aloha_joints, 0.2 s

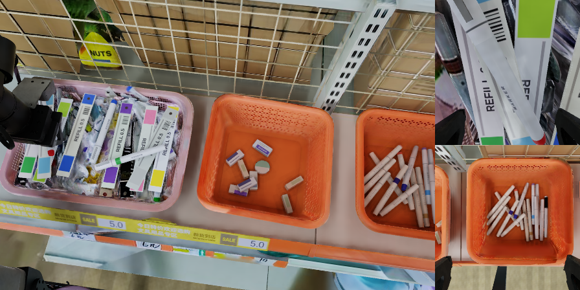R joints -13 74 90 -79 -7 -12, 272 -353 298, 46 1 -89, 1 -100 -1, 90. L joints 12 95 72 -64 2 13, 298 370 113, 5 -2 -100, 0 -100 2, 71. Camera 53 -14 803, 37 5 -93, 13 -99 0
[0.216, 1.663, 1.253, -1.117, 0.030, 0.220, 0.79, -0.227, 1.295, 1.574, -1.387, -0.116, -0.211, 1.00]

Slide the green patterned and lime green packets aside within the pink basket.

[0.218, 1.702, 1.254, -1.116, 0.031, 0.222, 0.80, -0.227, 1.295, 1.574, -1.387, -0.116, -0.211, 1.00]
